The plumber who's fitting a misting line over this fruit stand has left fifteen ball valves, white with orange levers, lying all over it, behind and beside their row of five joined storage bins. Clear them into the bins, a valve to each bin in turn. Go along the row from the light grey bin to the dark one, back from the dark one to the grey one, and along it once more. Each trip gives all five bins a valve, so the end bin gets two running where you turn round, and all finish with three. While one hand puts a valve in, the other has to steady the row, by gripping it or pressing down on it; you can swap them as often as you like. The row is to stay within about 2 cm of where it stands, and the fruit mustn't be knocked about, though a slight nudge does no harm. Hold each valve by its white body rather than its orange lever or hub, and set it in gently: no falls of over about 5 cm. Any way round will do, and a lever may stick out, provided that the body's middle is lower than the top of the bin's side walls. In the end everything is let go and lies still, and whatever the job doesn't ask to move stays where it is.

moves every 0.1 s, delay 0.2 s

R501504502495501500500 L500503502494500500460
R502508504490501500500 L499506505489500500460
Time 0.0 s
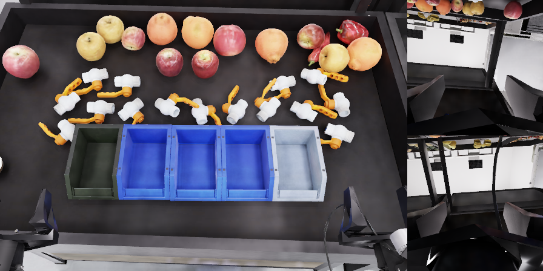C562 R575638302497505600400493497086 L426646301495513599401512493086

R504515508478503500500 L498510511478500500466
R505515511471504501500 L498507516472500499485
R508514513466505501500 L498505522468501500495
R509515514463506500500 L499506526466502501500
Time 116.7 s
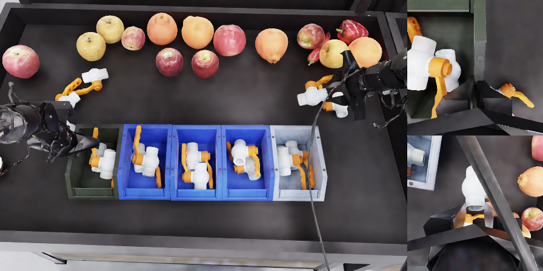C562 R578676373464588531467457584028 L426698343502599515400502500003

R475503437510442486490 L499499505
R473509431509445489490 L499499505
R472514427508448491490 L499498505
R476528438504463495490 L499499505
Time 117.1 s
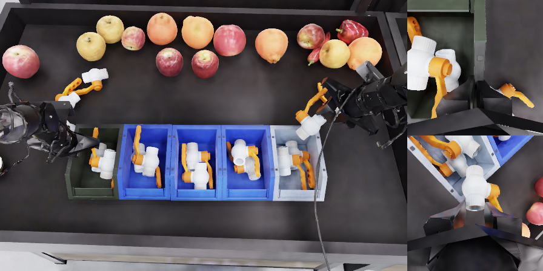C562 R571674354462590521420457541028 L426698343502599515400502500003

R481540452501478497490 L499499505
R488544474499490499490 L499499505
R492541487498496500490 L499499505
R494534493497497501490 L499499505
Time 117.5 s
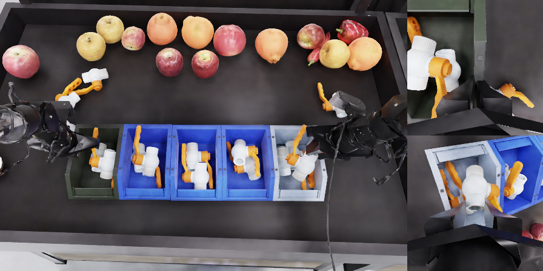C562 R566682337461591514409460510028 L426698343502599515400502500003

R494530492496498501490 L499499505
R495524490495497501514 L499499505
R495521488494497501509 L499499505
R495517488493497501500 L499499505
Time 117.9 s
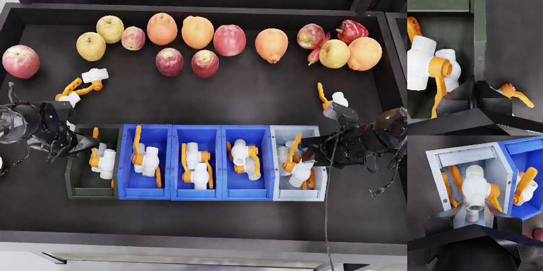C562 R565688337462591516409460509031 L426698343502599515400502500003

R495516488493498501500 L499499505
R500506488493498501500 L499498505
R505496487493498501500 L499499505
R517494499493498500500 L499499505
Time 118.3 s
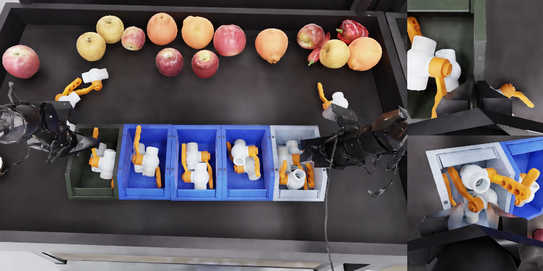C562 R565688337461591516409460508036 L426698343502599515400502500003

R529496514494499500500 L499499505
R544505535496497485508 L499499505
R553514548497496470508 L499499505
R555517549496494459500 L499499505
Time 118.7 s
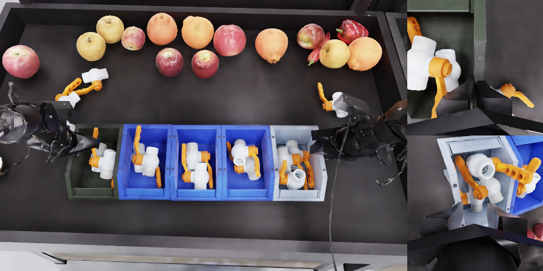C562 R574683345465592518407464507040 L426698343502599515400502500003

R552517547495493455500 L499499505
R551514546494494454500 L499499505
R554510547494495454500 L499499505
R548507539495496463500 L499499505
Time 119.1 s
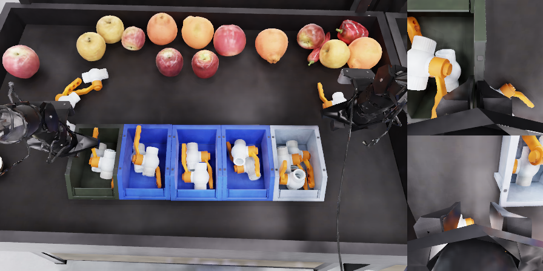C562 R591685362508599515400508500044 L426698343502599515400502500003

R540504532497497472500 L499499505
R525503517498498483500 L499499505
R516502507498499489500 L499499505
R510501502498499492500 L499499505
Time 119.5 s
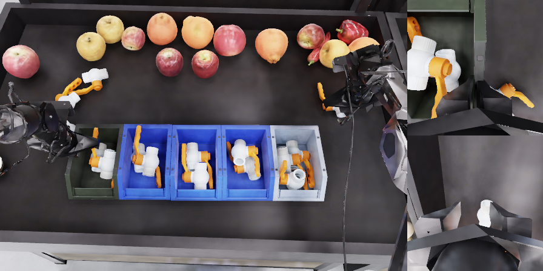C562 R602687374536593513407536496044 L426698343502599515400502500003

R509500502498499493500 L499499505
R508500501499498494500 L499499505
R508500501499498494500 L499498505
R508500501499498494500 L499499505
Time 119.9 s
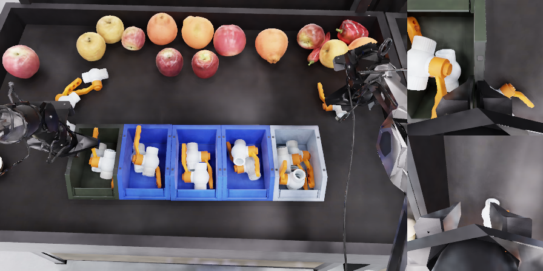C562 R602687374537592513407537497044 L426698343502599515400502500003

R507500500498498494500 L499499505
R507500500498498494500 L499499505
R507500500498498494500 L499499505
R507500501499498494500 L499499505
R507500501499498494500 L499499505
R507500501499498494500 L499499505
R507500500499498494500 L499499505
R507500500499498494500 L499499505
R507501500499499494500 L499498505
R506501499498499495500 L499499505
R506501499498499495500 L499499505
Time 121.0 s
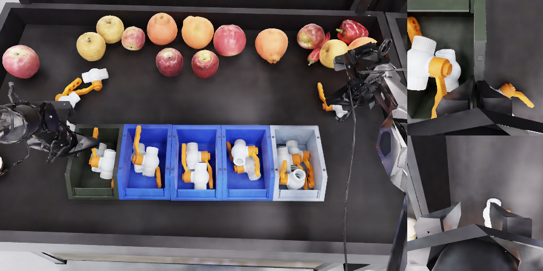C562 R603687375538592513408538496044 L426698343502599515400502500003

R506501500499499495500 L499499505
R506501500499499495500 L499499505
R506501500499499496500 L499498505
R505501500499499496500 L499499505
R505501500499498496500 L499499505
R505501500499498496500 L499498505
R505501500499498496500 L499499505
R498509504499499497500 L499499505
R491518509499500499500 L499499505
R485533517500501501500 L499499505
R481543523 L499498505
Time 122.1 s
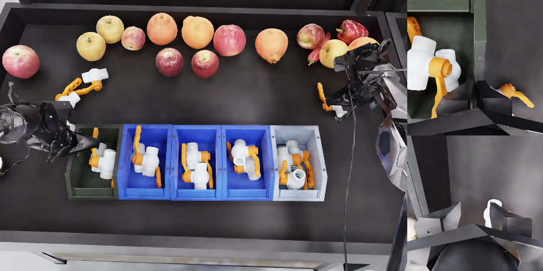C562 R602689375538592512408539496044 L426698343502599515400502500003

R491541519 L499499505
R502536514 L499499505
R508524510 L499499505
R510515509503500499500 L499499505
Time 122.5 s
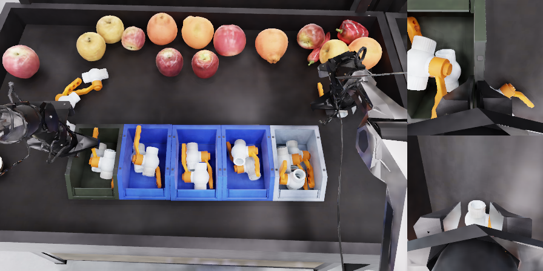C562 R598704380536593510407537496044 L426698343502599515400502500003

R510506507503500498470 L499499505
R509500506503500498470 L499499505
R507498506503500498483 L499499505
R506498505503500498485 L499499505
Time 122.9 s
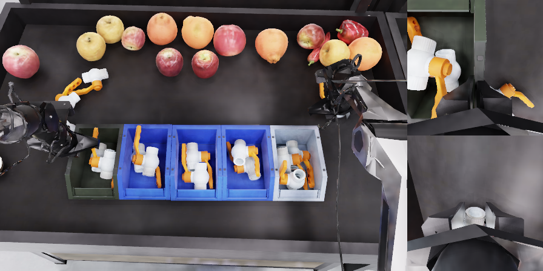C562 R599708381536593511407536496030 L426698343502599515400502500003

R508482505503500498484 L499499505
R510467505503500497485 L499499505
R506448502503500497490 L499499505
R502434500502500497490 L499499505
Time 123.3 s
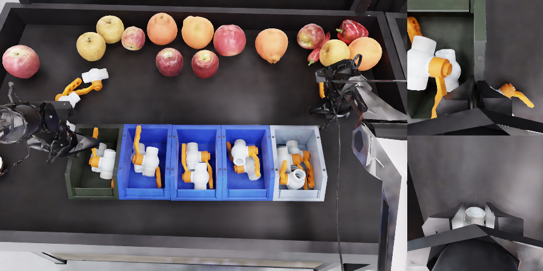C562 R599707382536593512407536497030 L426698343502599515400502500003

R498439498502500497490 L499499505
R496450497 L499499505
R497468499 L499499505
R498482501 L499499505
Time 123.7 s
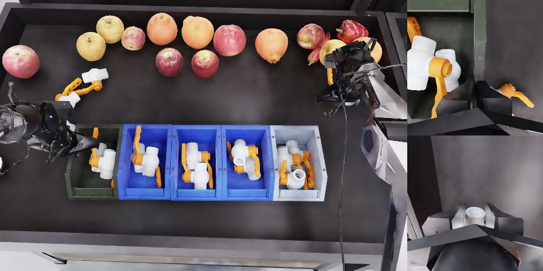C562 R599690380537592512407537498030 L426698343502599515400502500003

R500489502 L499499505
R502490503 L499499505
R502490503 L499499505
R502490503 L499499505
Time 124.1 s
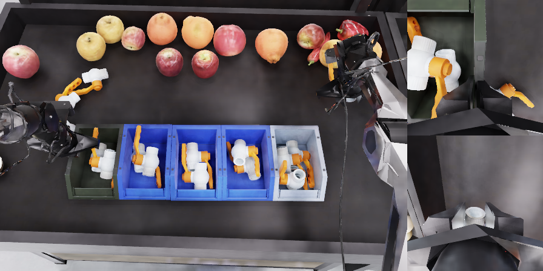C562 R598687380537592512407537498030 L426698343502599515400502500003

R502490503 L499499505
R502490503 L499499505
R502490503 L499498505
R502490503 L499499505
R502491503 L499499505
R502490503 L499499505
R502490503 L499499505
R502490503 L499499505
R502490503 L499499505
R502490503 L499499505
R502490503 L499499505
R502490503 L499499505
R502492503 L499499505
R502493503 L499499505
R502493503 L499499505
R502493503 L499499505
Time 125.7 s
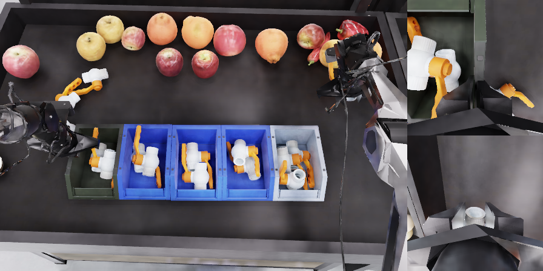C562 R598687380537592512407537498030 L426698343502599515400502500003

R502493503 L499499505
R502493503 L499499505
R502493503 L499499505
R493493497501500500490 L499499505
R483492491501500503490 L499499505
R464492475501503509490 L499499505
R449492463501506514490 L499499505
R437492456501509520490 L499499505
R431491454501511524490 L499499505
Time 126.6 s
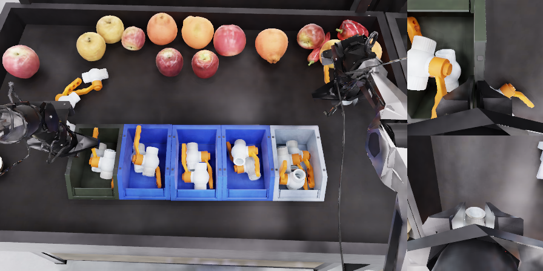C562 R589684372530595510405531500030 L426698343502599515400502500003

R429491452500513528490 L499499505
R428491451499515530490 L499499505
R428491451497516531490 L499499505
R427491451495516532490 L499499505
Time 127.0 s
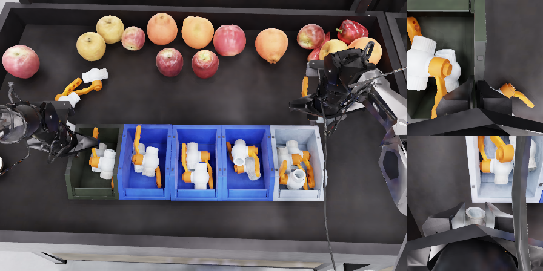C562 R568679355505600508401504512030 L426698343502599515400502500003

R426494450493516531490 L499499505
R425496450492516530490 L499499505
R427507450491514526490 L499498505
R430516452491513522490 L499499505
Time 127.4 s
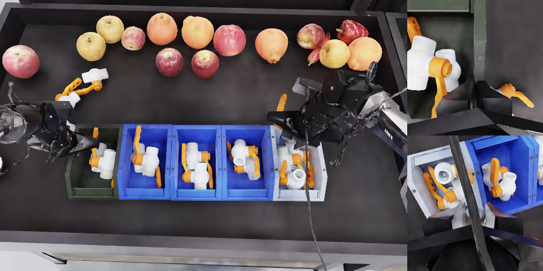C562 R546674337475597504407474528030 L426698343502599515400502500003

R444534461493510515490 L499499505
R458547469494508509490 L499499505
R475549483496506505490 L499499505
R488547492496504502490 L499499505
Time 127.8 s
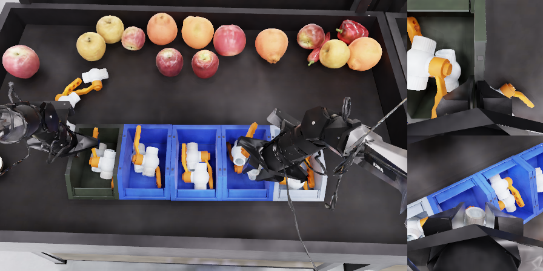C562 R526681322458591502416460536030 L426698343502599515400502500003

R495538497496503501490 L499499505
R497531497496503501490 L499499505
R499524495495503501514 L499498505
R501520493495502500512 L499499505
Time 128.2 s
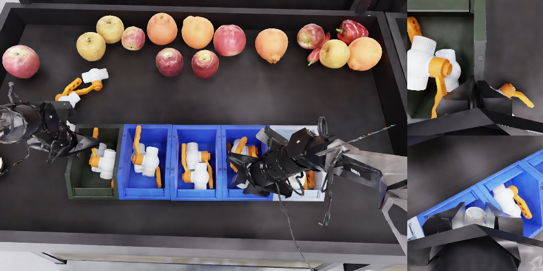C562 R524691322457590504417459537030 L426698343502599515400502500003

R501516493495502500508 L499499505
R500515492494502500500 L499499505
R504507492493503500500 L499499505
R508498491493503500500 L499499505
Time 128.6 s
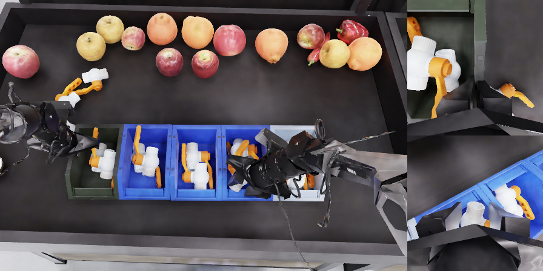C562 R524692322457590505417458536041 L426698343502599515400502500003

R516480496493503500500 L499499505
R522464501494502500500 L499498505
R531460511497499495496 L499498505502501501535
R538462519500495491500 L499499505502501501535
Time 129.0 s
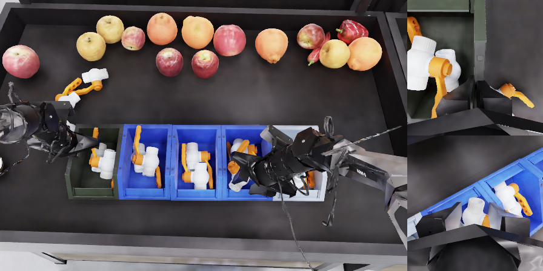C562 R528684323458590505416459536041 L426698343502599515400502500003

R551481527502491485500 L499499504501501501523
R562497533504488481500
R567514537505487478500 L500490498
R568525540506485477500 L500480495
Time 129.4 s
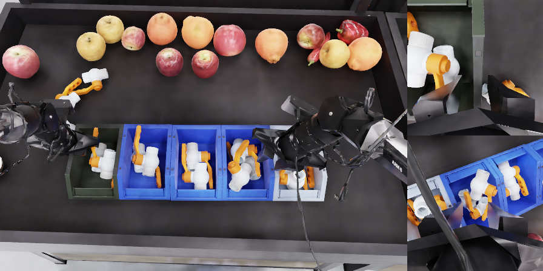C562 R544671332471595508408470524037 L426698345501598518400501501036

R564535538504486479500 L495469502498499500500
R560539537504487481500 L489461509
R545536529503491487500 L478471525496481498500
R532531522501495492500 L470483536494465496500
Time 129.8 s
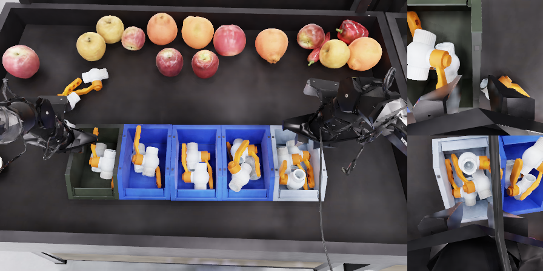C562 R565676345494599513400493506037 L424692346501599517400501500036

R517523513500498497500 L467495539492450495500
R508517508 L468501536490444496500
R503513504 L473500528492454497500
R501512503 L478498522494466499500
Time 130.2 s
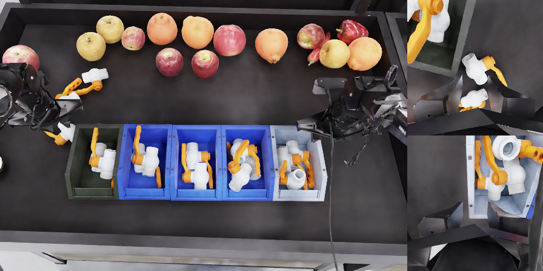C562 R573681349500599515400500500037 L414690361498599511410503456036

R501512503 L487494511496482500500
R501512503 L494492502497491500500
R501512503 L499490498498496501500
R501512503 L500489497
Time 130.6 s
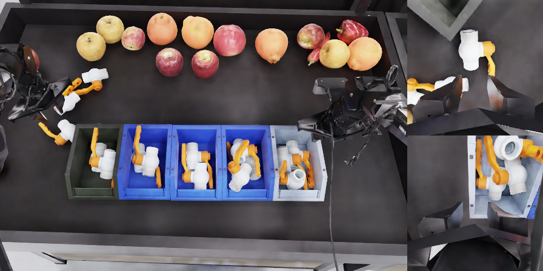C562 R573681349500599515400500500037 L409692368496600507427502432036

R500510502 L500489497
R500506501 L500489497
R499503501 L500489497
L500489497
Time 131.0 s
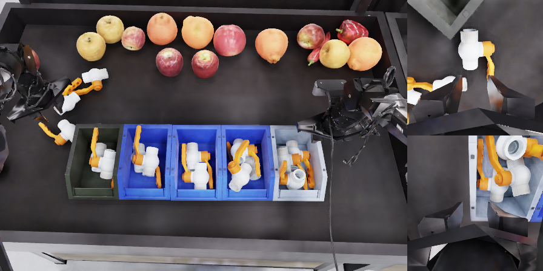C562 R574684350500599515400500500037 L409692368496600506428502431036

L500489497
L501489498
L501491500
L501493501
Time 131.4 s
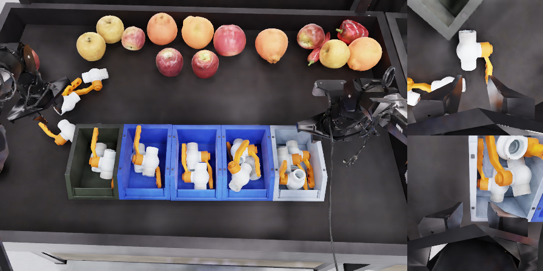C562 R574684350500599515400500500037 L409691367496600504428500431036

L501494501
L502495501
L502495501
L502495501
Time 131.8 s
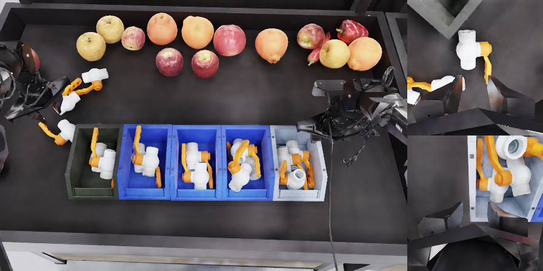C562 R574684350500599515400500501037 L409690367495600505428500431036

L501495501
L501495501
L501496501
L501496500
L501496500
L501496500
L501497500
L501497500
L501498500
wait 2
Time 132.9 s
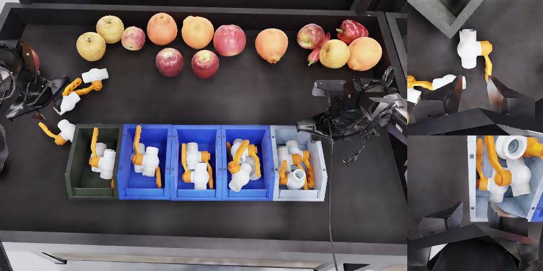C562 R574684350500599515400500501037 L409690367495600505428500431036

hold
R500509500501499499500 L501509505500500499500
R500519500501499498500 L502520510500500498500
R500527500 L502537515
R499530500 L503552517499501497500
R498525501 L502552513
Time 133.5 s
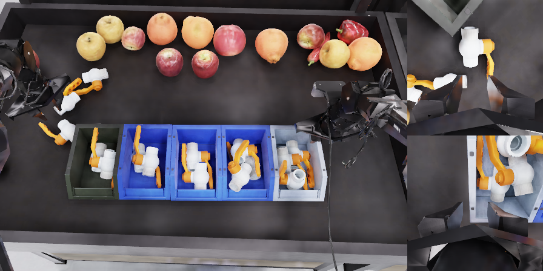C562 R574689351500599516400500501037 L409693369495600504428500431036

R498519500501499499500 L501545510
R499511499501499499463 L500531507
R499505498500499499463 L499522506
R499502497499499500479 L499512505502500499478
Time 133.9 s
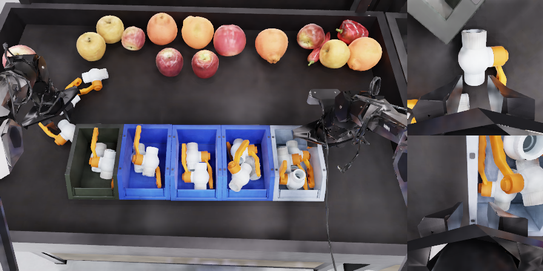C562 R574695352501599517400501500022 L409709371497600502428499431036

R499501497 L499506504502499499478
R499501497 L499504503502499499486
R499501497 L499504503502500499486
R499501497 L493490504502500499486
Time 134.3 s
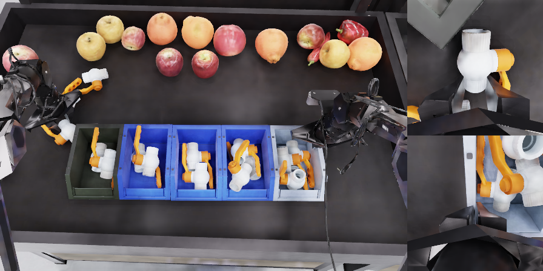C562 R574696352500599517400500501003 L409711371497600502428499431029

R499501497 L488476504503500499490
R499501497 L489458502505500500490
R499501497 L493442499507500500490
R499501497 L498445499507500500490
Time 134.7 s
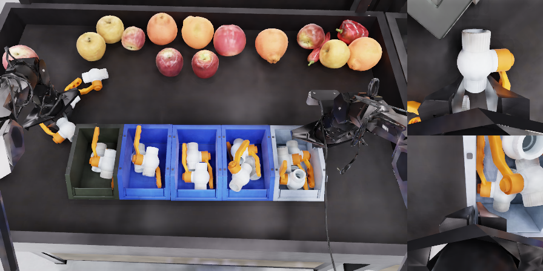C562 R574696352500599517400500501003 L407706372497600505428501431029

R499501497 L501457498506500500490
R500501497 L501478497503500499490
R500501497 L502492497
R500501497 L502499498
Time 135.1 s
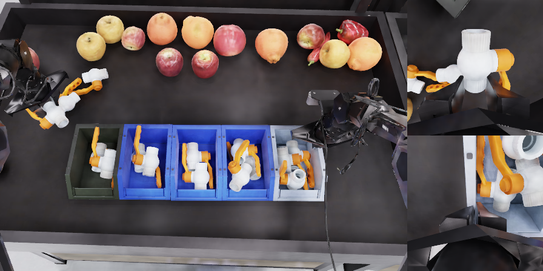C562 R574696352500599517400500501003 L406690373495599512428505431029

R500501497
R500501497
R500501497
R500501498
R501501498
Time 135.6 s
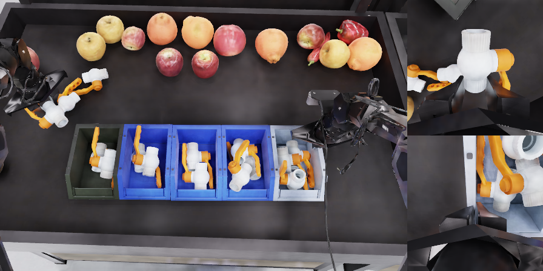C562 R574696352500599517400500501003 L407690372496599512428505431029

R501501498
R501501498
R500501498
R500501498
